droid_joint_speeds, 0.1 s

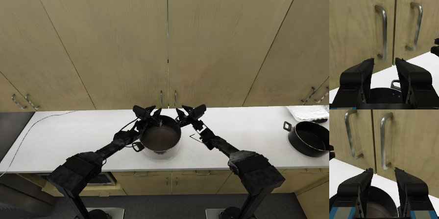R joints 15 8 27 -29 -35 22, 519 -98 405, 86 50 -8, 50 -87 1, 34. L joints -27 10 22 9 -31 -6, 519 31 410, 86 -50 -7, -50 -86 0, 33. Camera -90 -21 1077, 67 1 -74, -1 -100 -3

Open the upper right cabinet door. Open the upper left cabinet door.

[0.01, 0.00, 0.00, 0.02, 0.01, -0.02, 0.56, 0.00, 0.00, 0.02, 0.00, 0.00, 0.00, 0.56]
